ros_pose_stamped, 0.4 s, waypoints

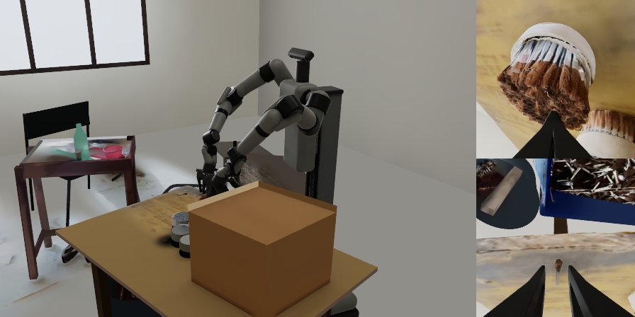R 450 -46 17, 32 12 -94, -37 93 0, 21. L 472 136 62, 38 -31 -87, -20 89 -40, 0. Camera 895 1709 835, -31 -89 -34, -94 33 0
right_pose: {position: {x: 0.4497, y: -0.0462, z: 0.0174}, orientation: {x: -0.185, y: 0.968, z: 0.031, w: 0.170}}
right_gripper: {position: 0.0211}
left_pose: {position: {x: 0.4724, y: 0.1358, z: 0.0622}, orientation: {x: -0.138, y: 0.958, z: -0.186, w: 0.169}}
left_gripper: {position: 0.0000}

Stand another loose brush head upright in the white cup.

right_pose: {position: {x: 0.4494, y: -0.0455, z: 0.0122}, orientation: {x: -0.185, y: 0.967, z: 0.031, w: 0.170}}
right_gripper: {position: 0.0000}
left_pose: {position: {x: 0.4675, y: 0.1370, z: 0.0571}, orientation: {x: -0.134, y: 0.963, z: -0.176, w: 0.156}}
